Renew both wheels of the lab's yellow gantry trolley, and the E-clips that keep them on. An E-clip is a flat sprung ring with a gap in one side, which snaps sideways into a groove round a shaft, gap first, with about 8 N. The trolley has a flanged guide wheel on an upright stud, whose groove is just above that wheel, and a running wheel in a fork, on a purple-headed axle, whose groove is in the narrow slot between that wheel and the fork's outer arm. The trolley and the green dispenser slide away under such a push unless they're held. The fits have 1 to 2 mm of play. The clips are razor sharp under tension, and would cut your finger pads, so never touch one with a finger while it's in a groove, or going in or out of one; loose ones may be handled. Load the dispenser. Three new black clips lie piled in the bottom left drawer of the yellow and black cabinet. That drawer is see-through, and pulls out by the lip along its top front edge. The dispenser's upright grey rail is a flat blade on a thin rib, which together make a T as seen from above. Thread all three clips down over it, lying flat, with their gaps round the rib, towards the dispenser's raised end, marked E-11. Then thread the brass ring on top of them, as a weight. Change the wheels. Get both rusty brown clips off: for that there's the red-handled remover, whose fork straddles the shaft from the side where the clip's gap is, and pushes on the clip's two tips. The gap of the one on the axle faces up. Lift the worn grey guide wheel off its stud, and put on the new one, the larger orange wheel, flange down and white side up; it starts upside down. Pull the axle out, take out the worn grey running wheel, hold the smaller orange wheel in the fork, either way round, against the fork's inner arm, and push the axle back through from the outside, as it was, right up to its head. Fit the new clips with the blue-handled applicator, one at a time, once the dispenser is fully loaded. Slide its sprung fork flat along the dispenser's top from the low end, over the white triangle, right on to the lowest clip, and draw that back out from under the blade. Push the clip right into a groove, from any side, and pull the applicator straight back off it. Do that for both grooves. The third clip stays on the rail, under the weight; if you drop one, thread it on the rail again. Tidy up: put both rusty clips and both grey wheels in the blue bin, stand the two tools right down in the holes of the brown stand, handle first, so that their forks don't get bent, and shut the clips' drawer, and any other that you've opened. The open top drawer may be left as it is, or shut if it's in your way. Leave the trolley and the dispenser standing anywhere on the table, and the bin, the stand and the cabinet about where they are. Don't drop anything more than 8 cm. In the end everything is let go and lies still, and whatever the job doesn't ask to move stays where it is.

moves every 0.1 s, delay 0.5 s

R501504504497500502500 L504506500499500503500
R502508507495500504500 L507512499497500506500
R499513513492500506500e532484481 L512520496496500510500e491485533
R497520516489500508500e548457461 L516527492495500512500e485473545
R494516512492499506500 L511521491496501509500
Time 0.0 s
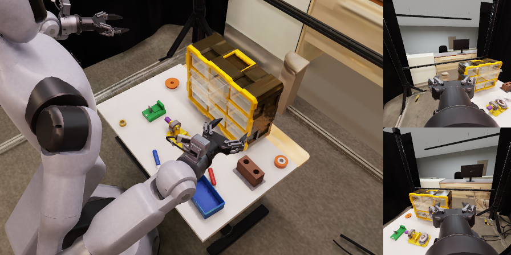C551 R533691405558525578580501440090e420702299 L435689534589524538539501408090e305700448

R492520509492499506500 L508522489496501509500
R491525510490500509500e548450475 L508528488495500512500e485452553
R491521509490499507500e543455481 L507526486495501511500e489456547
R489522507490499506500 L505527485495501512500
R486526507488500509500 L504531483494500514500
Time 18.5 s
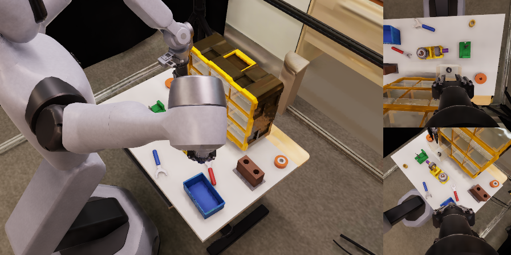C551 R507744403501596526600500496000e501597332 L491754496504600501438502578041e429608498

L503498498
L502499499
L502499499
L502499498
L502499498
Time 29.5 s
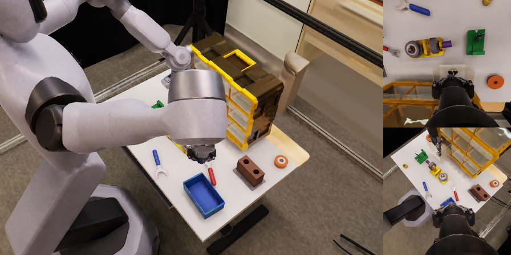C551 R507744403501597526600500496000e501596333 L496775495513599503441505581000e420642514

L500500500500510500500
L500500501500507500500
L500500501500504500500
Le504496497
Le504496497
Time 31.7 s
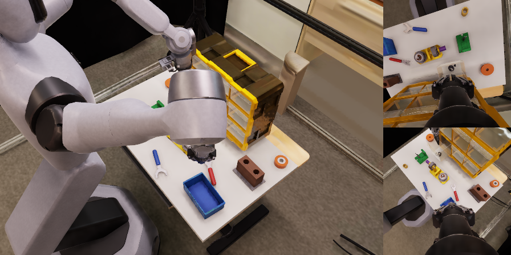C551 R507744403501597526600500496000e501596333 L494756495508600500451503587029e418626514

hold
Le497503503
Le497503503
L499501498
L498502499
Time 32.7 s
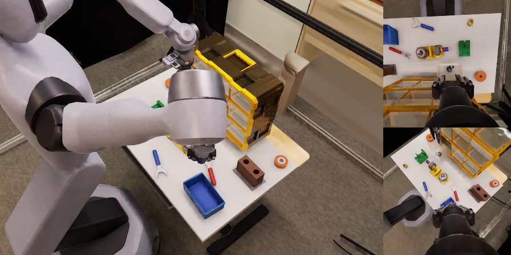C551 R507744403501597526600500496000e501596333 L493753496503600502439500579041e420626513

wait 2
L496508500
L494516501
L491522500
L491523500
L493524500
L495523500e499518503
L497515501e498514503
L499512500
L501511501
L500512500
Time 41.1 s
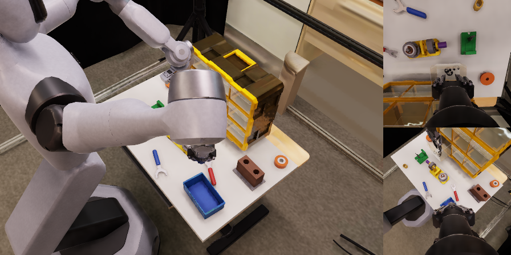C551 R507744403501597526600500496000e501596333 L494772499510599507439500580041e419639514

L500506500
L500503500
hold
hold
hold
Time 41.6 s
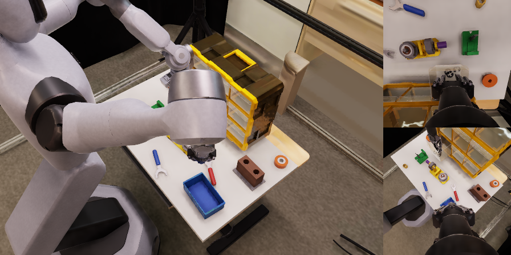C551 R507744403501597526600500496000e501596333 L494775498510599507439500580041e420642514

hold
hold
hold
hold
L499502500
L499502500
L498501500
L498501500
L498501500
L498501499
L498501500
L498501500
L498501500
L498501500
L498501500
L498501500
L498501499
L498501499
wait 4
L498501500499500501460
L498501499499500501460
L499501501500500500470
L499501501500500500470
L499501501500499500470
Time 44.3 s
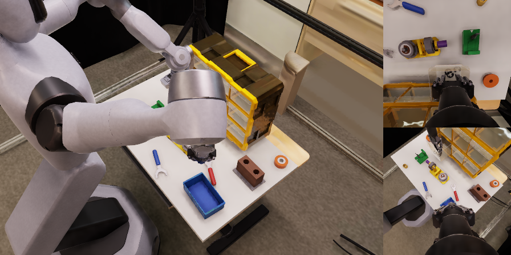C551 R507744403501597526600500496000e501596333 L494776499510599508439500579041e420643514

hold
L498501501
L498501501
L498501500
L498501501
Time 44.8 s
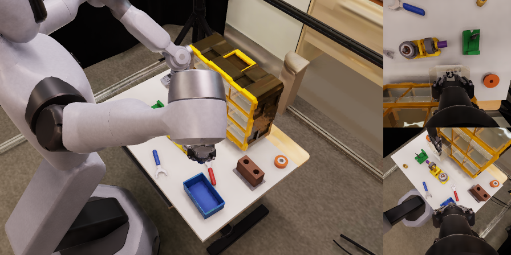C551 R507744403501597526600500496000e501596333 L494776498510599507439501580031e420643514

L498501501
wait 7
L498492501
L498482501
L502467501
L507456501
L505450499
L500449497
L494463494
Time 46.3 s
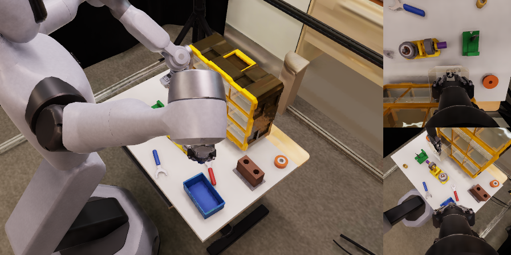C551 R507744403501597526600500496000e501596333 L492775498509599507439500579031e418640515

L491480493
L488490493
L492490496
L496491497
L497492498
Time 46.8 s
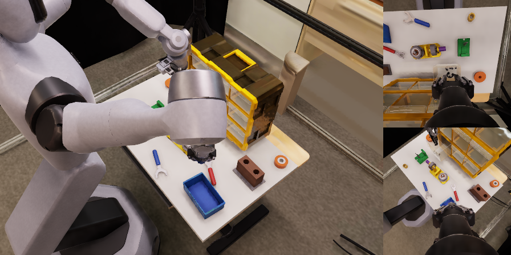C551 R507744403501597526600500496000e501596333 L490756498509599507438500579031e413630518

L497493498
L497494499
L498494499
L498494499
L501493500
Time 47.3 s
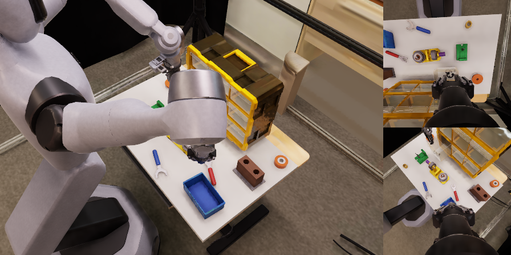C551 R507744403501597526600500496000e501596333 L484753495509599506439501579031e409626520

L503494501
L504494502
L504495502
L505495502
L505495502
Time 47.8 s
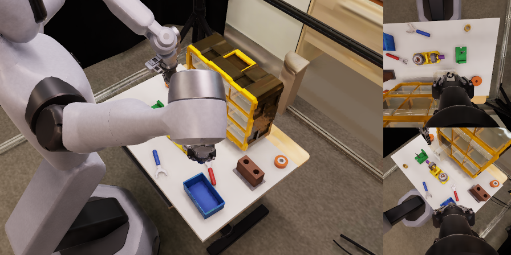C551 R507744403501597526600500496000e501596333 L481753494509599506439501579031e407626521

L505494501
L505494501
L505495502
L505495501
L505495501
L505495501
L505495501
L505495501
L504495501
L503497501
L501498501
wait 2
L501499500500504500490
L500499500500508500490
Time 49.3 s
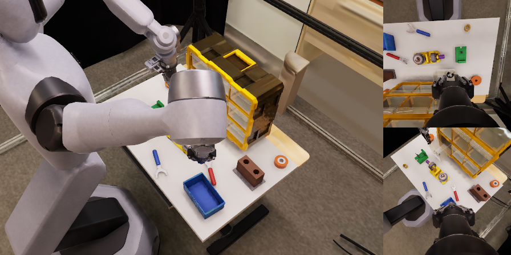C551 R507744403501597526600500496000e501596333 L482752494510599507439501579031e406625521

L499499500500513500490
L497500500500516500490
L495500499500517500490
L493500499500518500490
L493500499499519500490
L492500500499519501490e498488498
L491500500500518500490e501484496
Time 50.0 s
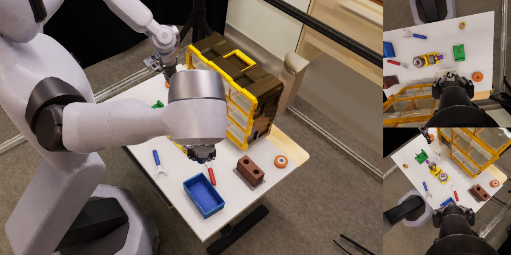C551 R507744403501597526600500496000e501596333 L482751494511599505454500589031e405624521

L491499501501518500490
L489501500500519501490
L491501500500518501490e502484494
L490500500500518501490e507478490
L490499501500519500490
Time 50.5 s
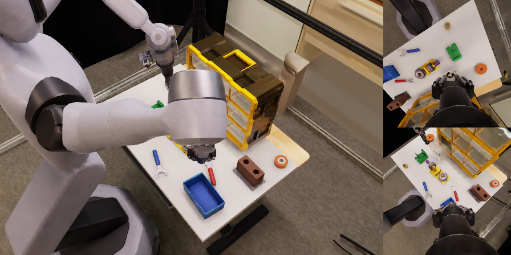C551 R507744403501597526600500496000e501596333 L479751494513599501484501599031e403621521

L489501502500518500490
L489501500500518500490e509480488
L490500499500518500490e514475483
L488500503501519501490
L488502502500519501490
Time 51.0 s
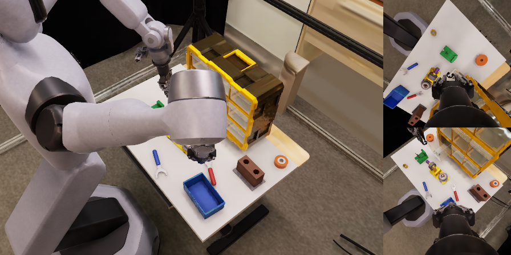C551 R507744403501597526600500496000e501596333 L474751494512599497524501597031e404614519

L489501501500519501490
L490501501500518500490e508489490
L490501500500518500490e508490490
L488502501501519501490
L489502500500519501490
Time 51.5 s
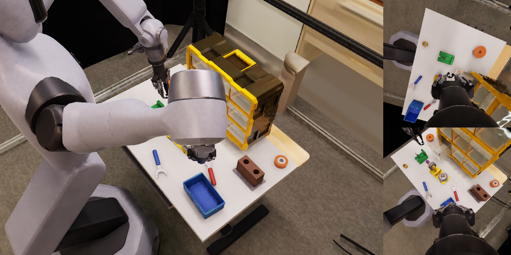C551 R507744403501597526600500496000e501596333 L469752494510599492556501583031e406607515

L490501500500518501490
L490501501500518500490
L491502501500519500490
L489503501500518501490
L490503501500518500490
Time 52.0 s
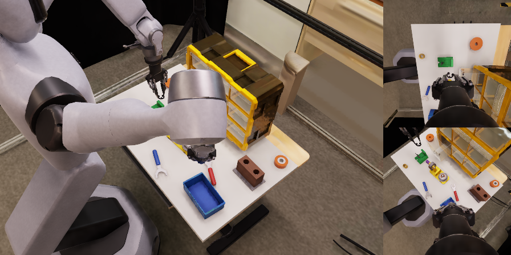C551 R507744403501597526600500496000e501596333 L464753493507599489581501558031e409603511

L491502502501519500490
L490503500501519501490
L491503499500519501490e499504503
L490504500500518501490e497505505
L492506498499518500490
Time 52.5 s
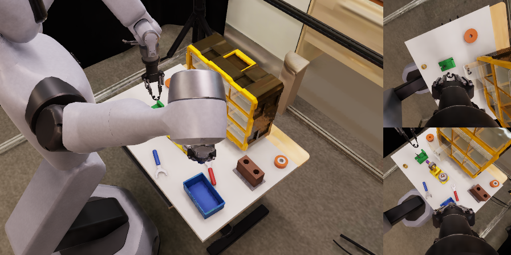C551 R507744403501597526600500496000e501596333 L460754493503599487596500527031e411602510

L492506498499519500490
L492507500500518500490
L493508500500518500490
L494509499500518501490
L496509500500516501490
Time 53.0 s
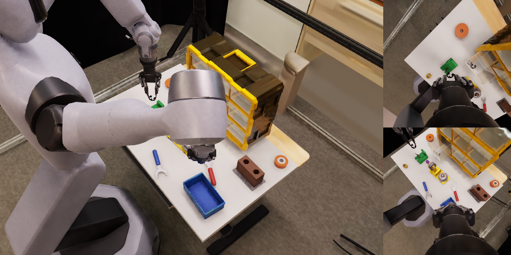C551 R507744403501597526600500496000e501596333 L456755493498599488600500491031e412602509

L498508500500514500490
L498508501500507500490
L498509500
L499509500500501501490
L499509500e510504495
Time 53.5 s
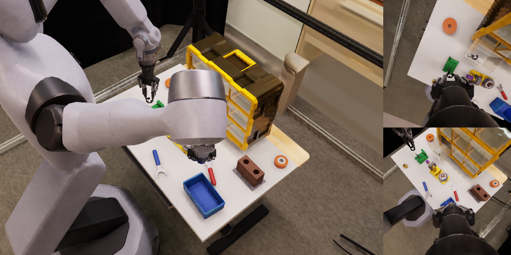C551 R507744403501597526600500496000e501596333 L453759493494599489591501458031e415604508

L500506500e509502494
L499503501
hold
hold
hold
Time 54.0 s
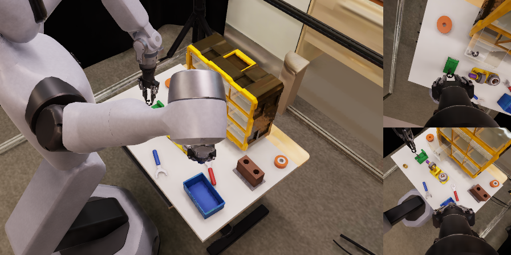C551 R507744403501597526600500496000e501596333 L453763493493599489588501452031e418606507

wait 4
L500504500
L500506500
L500508500
L501506501
L500503501
hold
hold
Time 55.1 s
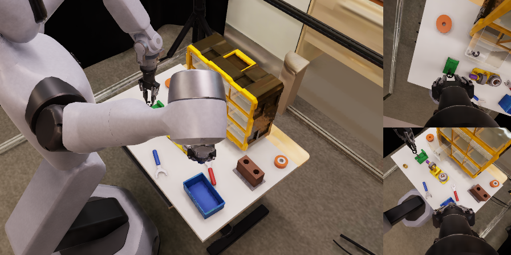C551 R507744403501597526600500496000e501596333 L452764493493599489588501452031e420607506

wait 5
L500503500
L500506500
L500505500
L500505500500501499490
L500506500
L499505499
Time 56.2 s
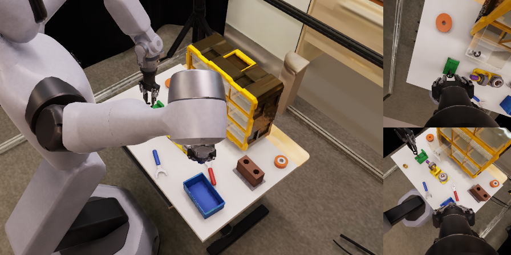C551 R507744403501597526600500496000e501596333 L452766493493599489588501452031e421609506

hold
Le504499496
Le504499496
hold
hold
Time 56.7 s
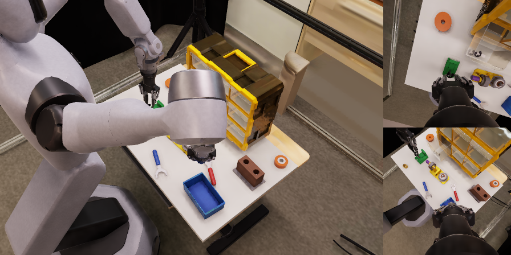C551 R507744403501597526600500496000e501596333 L452769493494599489587500451031e422611506

hold
hold
hold
hold
L500505501498500502490
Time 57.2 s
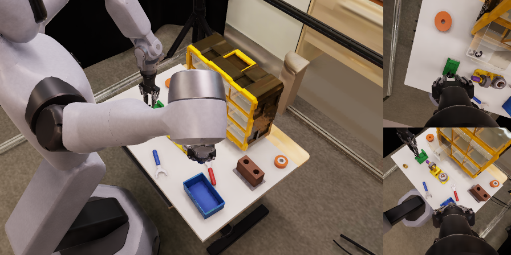C551 R507744403501597526600500496000e501596333 L452769493494599489587500451031e423612506

L500511501496500504490
L500515501496499505490
L500514501497500504490
L501512500497500503490
L501510500498500503490
L501506500
L501505499499500501490e496511507
L500507500498500502490e495514508
L500509500497500502490
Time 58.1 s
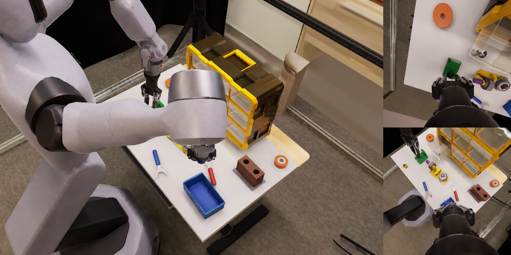C551 R507744403501597526600500496000e501596333 L452775493487598482587503451031e425618506

L501507500
L501504500
L500504500
L500504500
L500504500
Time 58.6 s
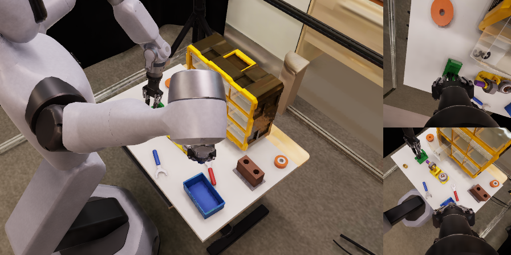C551 R507744403501597526600500496000e501596333 L452777493483596479587505451031e425623508

L500504500
L500504500
L500504500
L500504500
L500504500
L500504500
L500504500
L500504500
L500504500
L500504500500499501514
L500504500500499501512
L500504500500500500509
L500503499
L500503498
L500503498
L500503498
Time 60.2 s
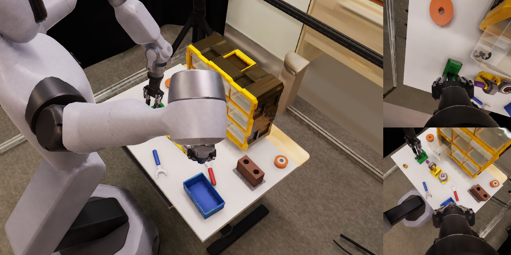C551 R507744403501597526600500496000e501596333 L452778494482596479587506451040e425624508

L500494498
L500484499
L501470500500499500500
L501461500
L502466500501491500500e479476508
L503475499502483501500e478485511
L504481498501481501500
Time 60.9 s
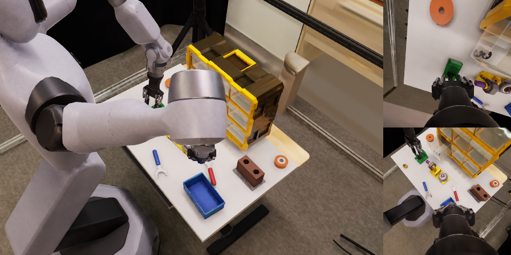C551 R507744403501597526600500496000e501596333 L452775493482596479587505451041e424622508

L508483498501482501500
L509485501502482501500
L509487500502482501500
L509488500502482501500e489496506
L510489500502482502500e489498506
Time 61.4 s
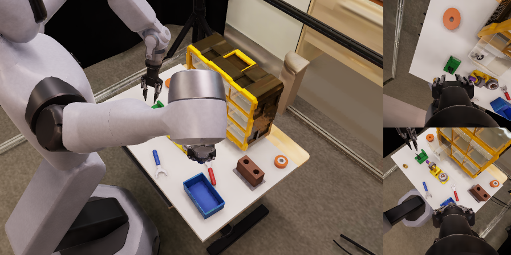C551 R507744403501597526600500496000e501596333 L454760493485596477595508470041e417612510

L511490499502482501500
L513491500502482501500
L512492500502481501500
L512493501502482501500
L513494501502482501500
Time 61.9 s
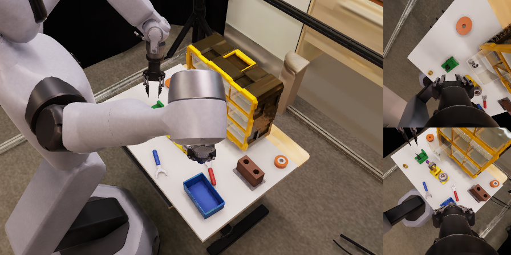C551 R507744403501597526600500496000e501596333 L458754494490597476599511505041e412608512

L513495501502481501500
L514495501502482501500
L514496501502482501500
L514497501502481501500
L513498501502482501500
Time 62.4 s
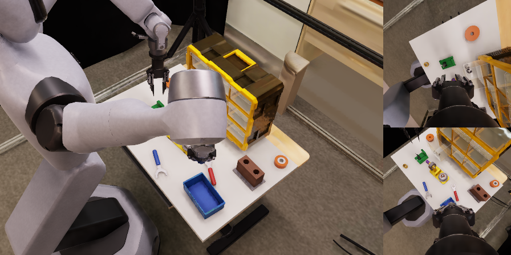C551 R507744403501597526600500496000e501596333 L464750494496597478591513539041e410607512

L513499500502482501500
L513500500502481501500
L512500500501482501500
L512501500501482502500
L512502500502481502500e512497491
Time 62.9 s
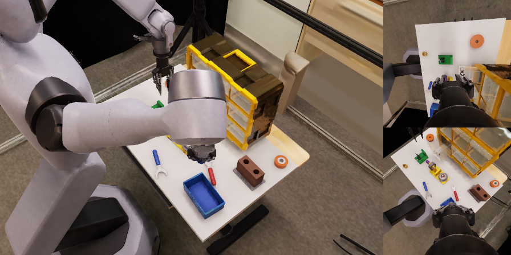C551 R507744403501597526600500496000e501596333 L471748494501598481572513568041e410607513

L513502500502482501500e516494487
L511502503503483502500
L511502505503482502500
L512503500502482501500
L511504499502482502500e516497487
